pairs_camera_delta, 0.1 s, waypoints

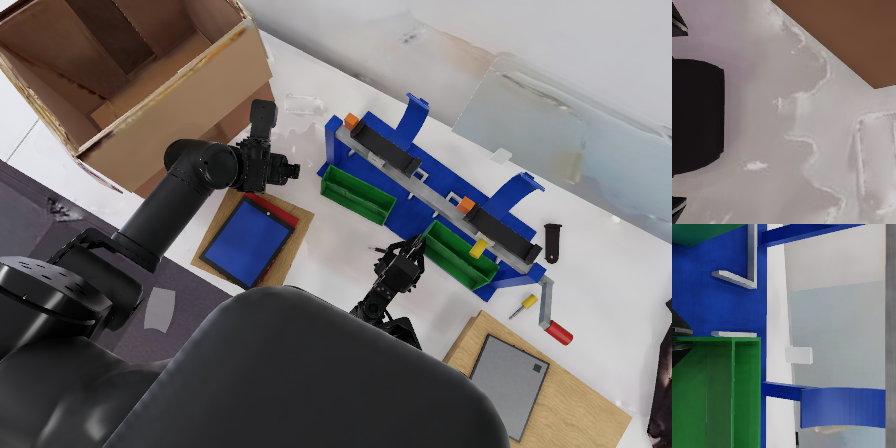R 179 39 935, 57 -64 52, 79 60 -11, 3. L -149 -132 1004, 5 -12 99, 99 16 -3, 106. Camera 966, 0 -20 -98

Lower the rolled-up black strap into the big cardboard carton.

R: position x=+4 y=-2 z=+2 rotation rx=-0.5 ry=-0.1 rz=-0.5 grip=-3 | L: position x=-1 y=+0 z=+1 rotation rx=+0.5 ry=+0.1 rz=+0.5 grip=-5
